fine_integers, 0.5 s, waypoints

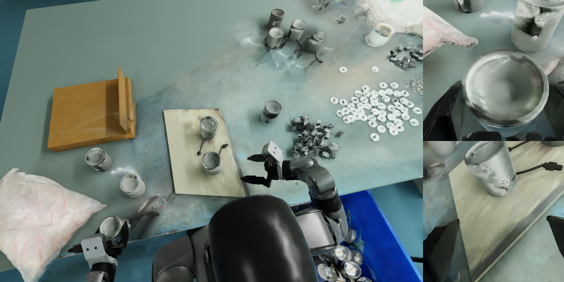R 197 -94 74, 32 80 -50, 76 -53 -36, 80. L 111 330 47, 87 -7 -49, -7 -100 1, 61. Camera 30 54 712, 40 -8 -91, -20 -98 0
19737,-9391,7429,-20745,-8219,-8848,8045,11146,33017,4709,26704,-921,15716,6140

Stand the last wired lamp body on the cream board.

19732,-9393,7415,-20750,-8209,-8834,8095,12688,32917,12413,26815,-406,15837,2077
